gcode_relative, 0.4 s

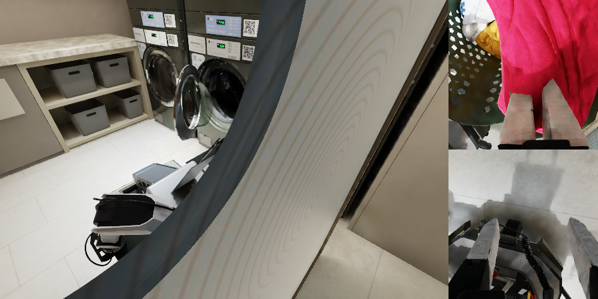R 270 -106 458, 23 22 -95, 14 -97 -19, 60. L 78 508 376, -13 14 -98, 91 42 -6, 10. Camera 537 -355 1182, -56 59 -59, 72 69 0

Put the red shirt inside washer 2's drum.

T1 G91 G1 X0.0 Y0.0 Z0.0 A0.0 B0.0 C0.0 S60.1
T2 G91 G1 X-29.8 Y-7.5 Z86.8 A5.0 B4.7 C-4.2 S0.0
